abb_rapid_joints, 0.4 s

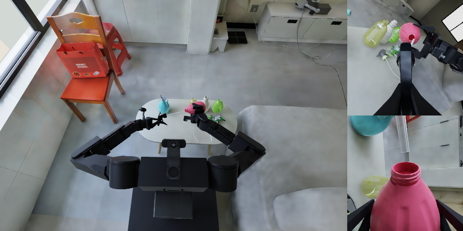R joints -36 41 59 -106 16 13 37, 493 -127 215, 87 34 -37, 42 -7 91, 80. L joints 28 -51 -53 106 97 -10 -21, 392 102 236, 38 -90 -23, -57 -42 70, 11. Camera -168 -9 1261, 50 1 -86, 1 -100 -1
T_ROB_R: MoveAbsJ [-36.2,41.0,58.8,-106.0,16.2,12.6,36.7], vmax, fine, tool0;
T_ROB_R: g_MoveTo 79.8;
T_ROB_L: MoveAbsJ [27.8,-51.4,-52.9,106.0,97.1,-10.5,-20.8], vmax, fine, tool0;
T_ROB_L: g_MoveTo 11.4;

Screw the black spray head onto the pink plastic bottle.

T_ROB_R: g_MoveTo 62.3;
T_ROB_L: MoveAbsJ [29.0,-48.2,-53.5,104.0,96.1,-9.4,-21.4], vmax, fine, tool0;
T_ROB_L: g_MoveTo 0.0;
